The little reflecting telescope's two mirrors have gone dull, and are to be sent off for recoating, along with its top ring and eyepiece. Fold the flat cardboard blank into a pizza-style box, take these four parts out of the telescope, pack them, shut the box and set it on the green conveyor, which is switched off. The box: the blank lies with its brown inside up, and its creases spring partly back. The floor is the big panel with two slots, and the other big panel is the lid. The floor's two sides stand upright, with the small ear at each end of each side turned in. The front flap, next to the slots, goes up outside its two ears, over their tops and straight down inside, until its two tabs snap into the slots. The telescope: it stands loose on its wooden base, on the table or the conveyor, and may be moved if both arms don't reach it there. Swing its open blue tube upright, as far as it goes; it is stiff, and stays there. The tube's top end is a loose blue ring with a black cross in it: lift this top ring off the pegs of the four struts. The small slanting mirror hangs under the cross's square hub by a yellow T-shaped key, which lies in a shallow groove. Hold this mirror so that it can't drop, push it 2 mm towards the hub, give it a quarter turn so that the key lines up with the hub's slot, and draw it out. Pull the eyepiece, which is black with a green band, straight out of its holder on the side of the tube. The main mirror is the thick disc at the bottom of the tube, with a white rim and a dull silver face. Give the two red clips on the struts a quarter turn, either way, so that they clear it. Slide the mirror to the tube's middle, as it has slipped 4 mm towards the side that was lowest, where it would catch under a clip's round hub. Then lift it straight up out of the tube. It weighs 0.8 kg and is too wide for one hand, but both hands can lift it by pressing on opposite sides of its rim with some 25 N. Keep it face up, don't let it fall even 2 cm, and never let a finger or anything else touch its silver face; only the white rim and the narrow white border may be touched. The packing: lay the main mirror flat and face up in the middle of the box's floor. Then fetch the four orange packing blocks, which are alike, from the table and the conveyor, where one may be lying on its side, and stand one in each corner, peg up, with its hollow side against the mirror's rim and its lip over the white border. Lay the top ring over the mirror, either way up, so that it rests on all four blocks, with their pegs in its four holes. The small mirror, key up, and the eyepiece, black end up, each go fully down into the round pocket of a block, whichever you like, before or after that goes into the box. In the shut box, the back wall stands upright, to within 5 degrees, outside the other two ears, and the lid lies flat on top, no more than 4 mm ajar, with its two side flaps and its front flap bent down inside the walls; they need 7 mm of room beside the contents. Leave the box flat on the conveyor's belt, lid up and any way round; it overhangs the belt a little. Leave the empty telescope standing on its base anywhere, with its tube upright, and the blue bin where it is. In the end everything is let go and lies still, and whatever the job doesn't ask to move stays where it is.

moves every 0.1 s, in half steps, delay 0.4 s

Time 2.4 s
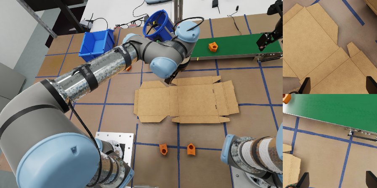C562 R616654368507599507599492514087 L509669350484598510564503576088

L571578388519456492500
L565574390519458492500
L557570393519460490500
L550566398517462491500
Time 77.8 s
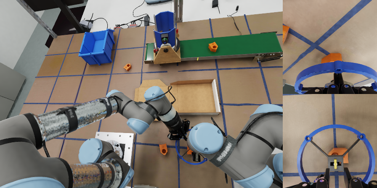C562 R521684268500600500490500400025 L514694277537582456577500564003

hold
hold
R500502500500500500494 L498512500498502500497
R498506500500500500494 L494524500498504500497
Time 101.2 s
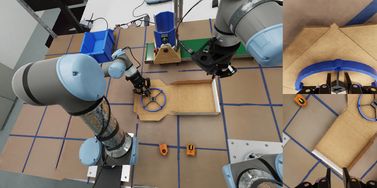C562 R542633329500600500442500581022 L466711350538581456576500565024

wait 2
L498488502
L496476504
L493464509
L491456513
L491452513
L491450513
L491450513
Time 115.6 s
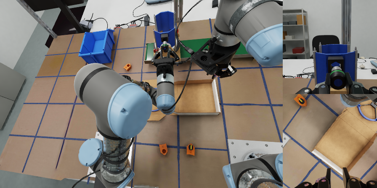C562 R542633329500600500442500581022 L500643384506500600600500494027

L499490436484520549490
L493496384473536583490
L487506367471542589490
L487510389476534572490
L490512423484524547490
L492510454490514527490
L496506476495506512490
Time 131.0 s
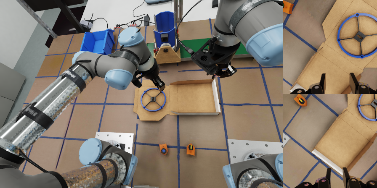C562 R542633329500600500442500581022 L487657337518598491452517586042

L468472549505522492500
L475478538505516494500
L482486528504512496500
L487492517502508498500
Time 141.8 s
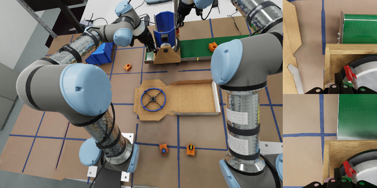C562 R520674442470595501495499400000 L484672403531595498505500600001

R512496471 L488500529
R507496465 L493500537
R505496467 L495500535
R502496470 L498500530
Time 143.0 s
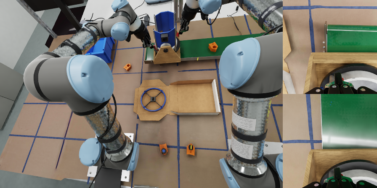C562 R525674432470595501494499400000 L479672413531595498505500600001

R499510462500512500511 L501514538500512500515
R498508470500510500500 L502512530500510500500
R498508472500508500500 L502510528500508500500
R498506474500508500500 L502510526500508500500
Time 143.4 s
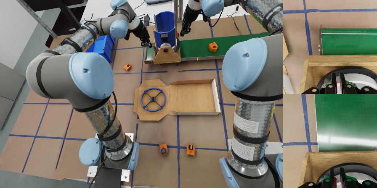C562 R526674428469595502492500400024 L478673417531595497508500600024

R498506474500508500500 L502510524500508500500
R498506476502508500500 L502510524500508500500
R498506478502508500500 L502510522500508500500
R496504480502508500500 L502508520500506500500
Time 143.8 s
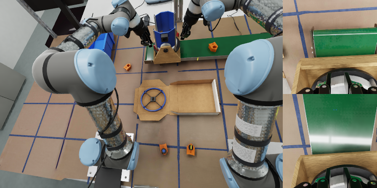C562 R526675425469595503488499401024 L478674420530595496512500599024

R496504480500506500500 L501508518
R497504482500506500500 L501506516500506500500
R499502484 L501506516
R499502486 L501506514
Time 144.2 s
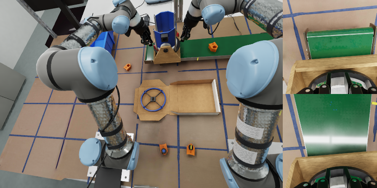C562 R526677421470595504485500401024 L479675423530595495516500599024

R499502488502504500500 L501506512500504500500
R499502488 L501506510
R499500492 L501504508
R498500494 L500504504
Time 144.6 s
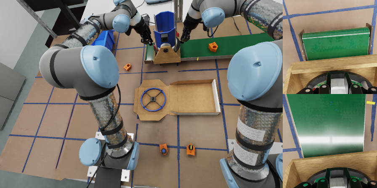C562 R526677419470595505483499402024 L479676426530595495518500598024

R498502496 L502506502
R496502498 L502506500
R496504500 L504508500
R496504500 L504508500
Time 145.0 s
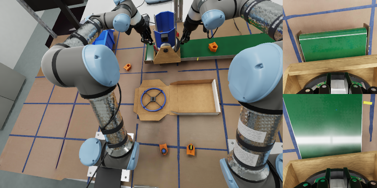C562 R526678418470595506482500402024 L479677427530595495519500598024

R496506500 L506508500
R496508500 L506508498
R496508500 L506510498
R496510500 L504510498
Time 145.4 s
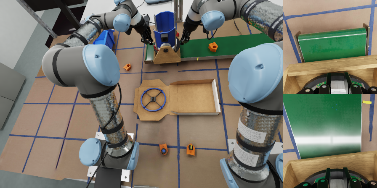C562 R525678418470595506481500402024 L479677427530595495519500598024

R496510500 L504510498
R496510500 L504508498
R498508500 L504506498
R498506500 L504506498
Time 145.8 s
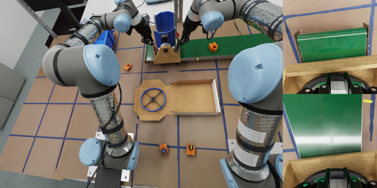C562 R525679418470595506481500402024 L479678427530595495519500598024

L502504498
L502504498
hold
hold
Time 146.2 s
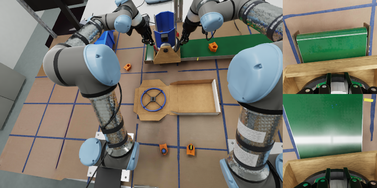C562 R524679418470595506481500402024 L480679427530595495519500598024

hold
hold
hold
R498498500500502500500 L502498500500502500500
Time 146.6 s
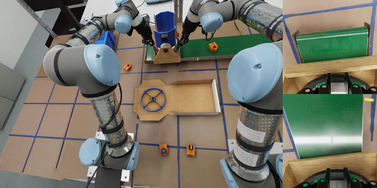C562 R524680418470595506481500402024 L480679427530595494519500598024

R496498500 L506498500
R494498500 L508498501
R494498500 L506498502
R494498500 L506498502
R492498501 L506498500
R492498503 L508498499
R492498503 L508498499
R494498502 L508498499
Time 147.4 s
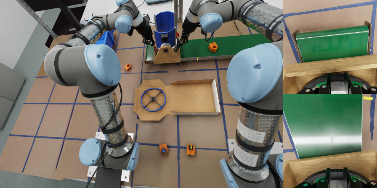C562 R524680418470595506480500402024 L481679427530595494520500598024

R494498502 L508498499
R494498504 L508498499
R494498504 L506498500
R494498504 L506498500
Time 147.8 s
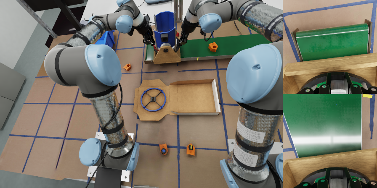C562 R523680418470595506480500402024 L482679426530595494520500598024

R494498502 L508498499
R494498502 L508498499
R494498502 L508498501
R496496502 L506498502
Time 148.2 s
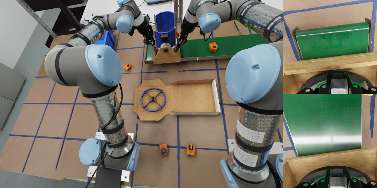C562 R522680418470595506480500402024 L482679426530595494520500598024

R496496502 L504498502
R496496500 L504498500
R496496500 L504498500
R496498500 L504498500
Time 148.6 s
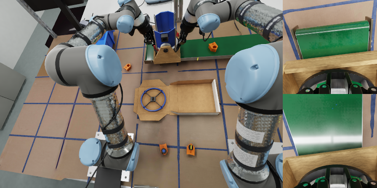C562 R521680418470595506480500402024 L483679426530595494520500598024

R496496500 L504498500
R496498500 L504498500
R496498500 L504498500
R496498500 L504498500
R496496500 L504498500
R496496500 L504498500
R496496500 L504498500
R496496500 L504498500
R494496500 L506498500
R492496501 L506498500
R492496501 L506498500
R492496501 L506498500
R492496499 L506498500
R492496499 L506498500
R492496499 L506498500
R492496499 L506498500
R492496499 L506498500
R492496499 L506498500
R492496499 L506498500
R492496499 L506498500
R492496499 L506498500
R492496499 L506498500
R492496499 L506498500
R492496499 L506498498
R492496499 L506498498
R492494499 L506496498
R492492499 L506494498
R492490499 L506490498
R492488499 L506488498
R492482499 L506484498
R492478499 L506480500
R492474501 L506476500
R492472501 L506474500
R492468501 L506470500
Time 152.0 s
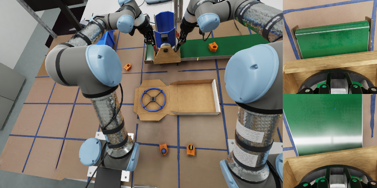C562 R521680418471595506480500402024 L483679426530595494519500598024

R492466501 L506468500
R492462501 L506464500
R492460501 L508462499
R492460501 L508462499
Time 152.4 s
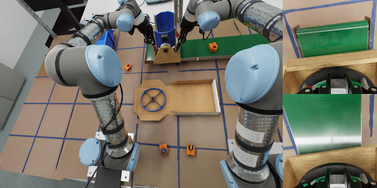C562 R521678418471595506480500402024 L483677426530595494519500598024

R492460501 L508460499
R492466499 L508468499
R492474499 L508476499
R492480499 L506482500
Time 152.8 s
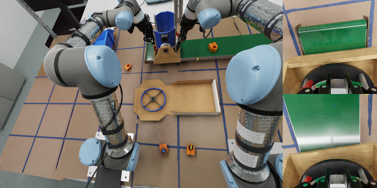C562 R521675419471595506480500402024 L483674426530595494519500598024

R492484499 L506486500
R492488501 L506488500
R492488501 L506490500
R492490501 L506490500
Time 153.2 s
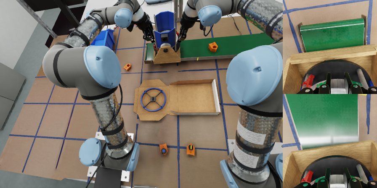C562 R521672419471595506480500402024 L483671426529595494519500598024

R492490501 L506492500
R492490499 L506492500
R492490499 L506492500
R492490499 L506492500
R492490499 L508492499
R492490499 L508492499
R492490499 L506492500
R492490499 L506492500
R492478499 L506480500
R492466499 L506468500
R492456499 L506456500
R492448501 L508448499
R492444501 L508444499
R492442501 L508442499
R492440499 L508442497
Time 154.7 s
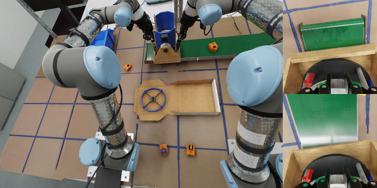C562 R521671419471595506480500402024 L483670426529595494519500598024

R494440498 L508440497
R494440498 L508440497
R494442498 L508444499
R494442498 L508444499
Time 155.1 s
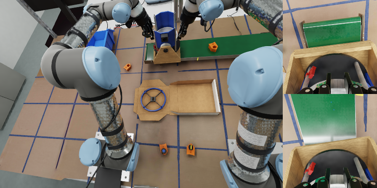C562 R521665419471595506480500402024 L483664426529595494519500598024

R494442500 L508444499
R492440501 L508442499
R492440501 L508442497
R492440499 L508442497
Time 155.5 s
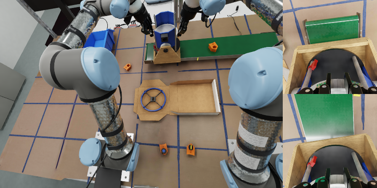C562 R521660419471595506480500402024 L483659426529595494519500598024

R494442498 L508444497
R494442498 L508444497
R494442498 L508444497
R494442498 L508442497
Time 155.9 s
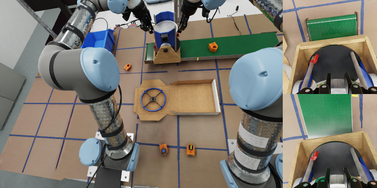C562 R521653419471595506480500402024 L483652426529595494519500598024

R494440498 L508442497
R492440499 L508442497
R492442499 L508444497
R492442499 L508444497
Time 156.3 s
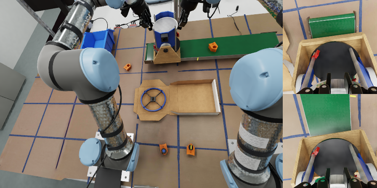C562 R521647419471595506480500402024 L483647426529595494519500598024

R494442498 L508444497
R494442498 L508442497
R494442498 L508442497
R494442498 L508442497
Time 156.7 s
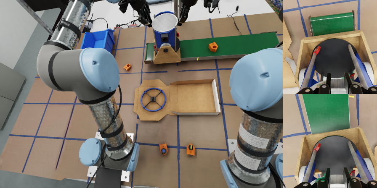C562 R521642419471595506480500402024 L483641426529595494519500598024

R494446498 L508446499
R494448495 L510448495
R495448492 L511450493
R495454492 L511456491
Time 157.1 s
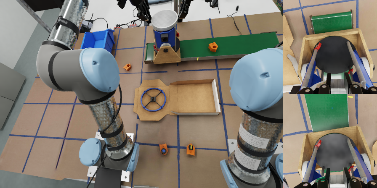C562 R521635419471595506480500402024 L483634426529595494519500598024

R499464482500502502500 L515466483500504498500
R502472472500504500500 L518476476500506500500
R505478461 L522482470500508500500
R507484459500506500500 L523484468500508500500
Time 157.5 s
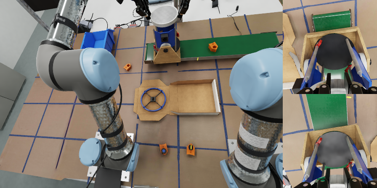C562 R522630418471595506480500402024 L483629426529595494519500598024

R506488455500506500500 L525486464502508500500
R508490455500508500500 L525490462500508502500
R508492453500508500500 L527492462502510502500
R508492451500508498500 L527492462502510502500
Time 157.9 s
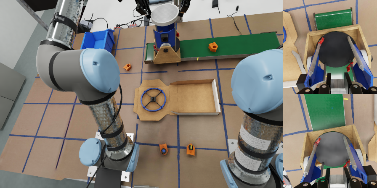C562 R523627415472596506478500402024 L484627424529596493521500598025

R510492451500508498500 L527492462502510502500
R507492457500506500500 L525492466502508500500
R507494457500506500500 L525494466502508500500
R507494457500506500500 L525494464502508500500
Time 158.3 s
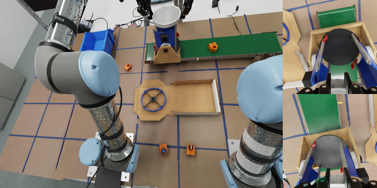C562 R525627410473596507474500403024 L486626420527596492525501597025

R508494455502508500500 L525494464502510502500
R508494453502508498500 L527494462502510502500
R508494451502508498500 L527494460502510502500
R507494457500506498500 L525494466502508502500
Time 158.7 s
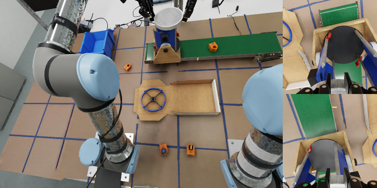C562 R526627405474596507471499404024 L489626416526596492528501596025

R507494457500506500500 L523494464500508500500
R507494457500506500500 L523492464500508500500
R506494455500506500500 L525492464502510500500
R508494453500508500500 L527492460502510502500
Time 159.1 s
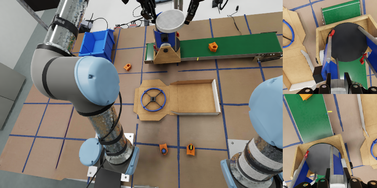C562 R528627400476597508468500405024 L491626412524597492531500595025

R508494453500508498500 L527494460502510502500
R507494459500506500500 L525494466502508502500
R507494459500506498500 L525494466502508500500
R507494459500506500500 L525494464502508500500
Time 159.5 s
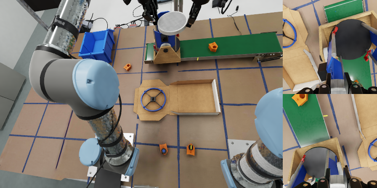C562 R530627395477597508465500406024 L493626408523597491534501594025

R506494455500508498500 L527494462502510500500
R508494453502508500500 L527494460502510502500
R508494453502508498500 L527494460502510502500
R505494459502506500500 L523494464500508502500
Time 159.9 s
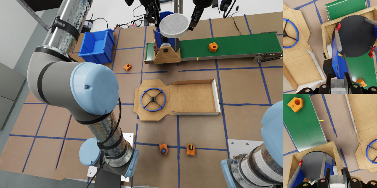C562 R532627390479597508462499408024 L495626404522597491537501593025

R505494459500506500500 L525494464500508500500
R505494459500506500500 L525494464500508500500
R506494455500508500500 L525494462502510500500
R508494453500508498500 L527494460502510500500
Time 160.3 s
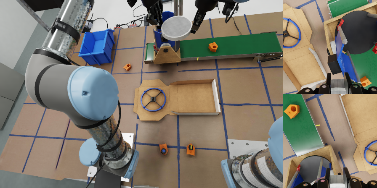C562 R533627384480598509458500409024 L497626400520598491541500591025

R508494451500508498500 L529494458502510502500
R507494459500506500500 L525494464502508502500
R507496459500506500500 L525494464502508502500
R507496459500506500500 L525494462502508500500
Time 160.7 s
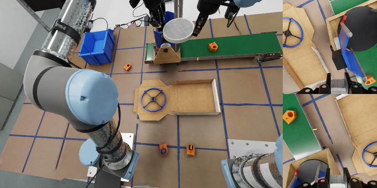C562 R535627379481598509455500411024 L499626396519598490544501590025

R507496457500508500500 L527494462502510500500
R508496455500508498500 L529494460502510500500
R508496453500508498500 L529494458502510500500
R507496459500506500500 L527494464502508500500
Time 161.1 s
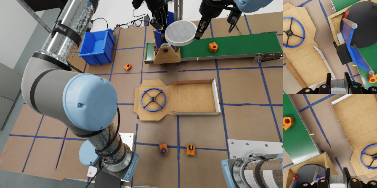C562 R536627374483598509452500412024 L501626392517598490547501588025

R505502461500506500500 L525502464502508500500
R505508461500506500500 L525508466502508500500
R505516461500508500500 L525514466502510502500
R505520461500508500500 L525518466502510502500
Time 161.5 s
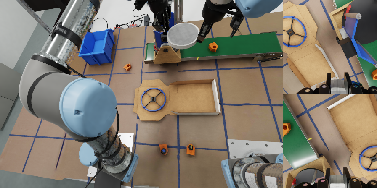C562 R538627369485598509449500414024 L504626388516598490550500587025

R505522461500508498500 L525522464502510502500
R503520468500506500500 L523520468500510500500
R502522470500506500500 L522524470500508500500
R502526474 L520526472500508500500
